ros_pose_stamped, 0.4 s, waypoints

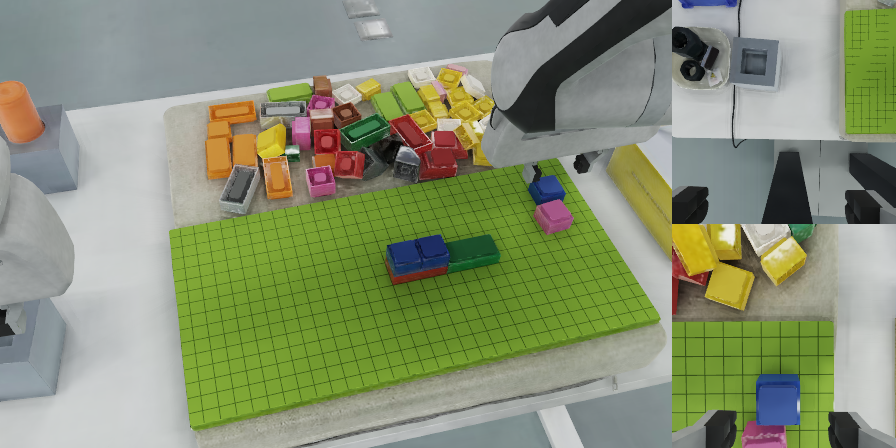R 533 -336 60, -1 -1 -100, 1 -100 1, 52. L 328 251 245, -1 2 -100, 0 -100 -2, 78. Camera 60 41 621, 62 -14 -78, -22 -98 0
right_pose: {position: {x: 0.5331, y: -0.3358, z: 0.0604}, orientation: {x: 1.000, y: 0.005, z: -0.006, w: 0.004}}
right_gripper: {position: 0.0521}
left_pose: {position: {x: 0.3282, y: 0.2510, z: 0.2448}, orientation: {x: -1.000, y: 0.002, z: 0.007, w: 0.008}}
left_gripper: {position: 0.0776}

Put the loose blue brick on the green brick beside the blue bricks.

right_pose: {position: {x: 0.5374, y: -0.3325, z: 0.0223}, orientation: {x: 1.000, y: 0.009, z: -0.002, w: -0.001}}
right_gripper: {position: 0.0528}
left_gripper: {position: 0.0780}
